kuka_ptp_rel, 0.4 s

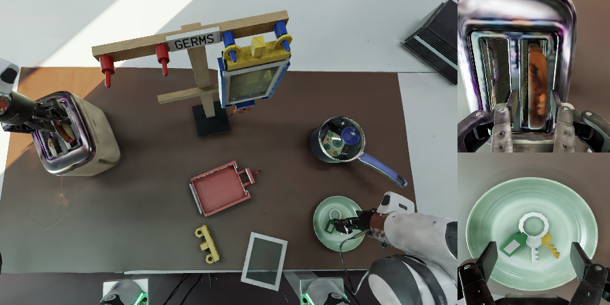R joints 16 -29 -20 -159 -12 129 -11, 347 -419 78, -5 1 -100, 31 -95 -2, 82. L joints -7 14 12 -92 -4 107 -18, 634 491 207, 0 1 -100, 47 -88 -1, 46. Camera 470 4 763, 15 -2 -99, 0 -100 2

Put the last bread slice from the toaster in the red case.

R: GRIP(81.9)
L: PTP_REL {A1 -0.06, A2 -0.13, A3 0.00, A4 -0.16, A5 0.06, A6 0.03, A7 -0.12}
L: GRIP(20.2)
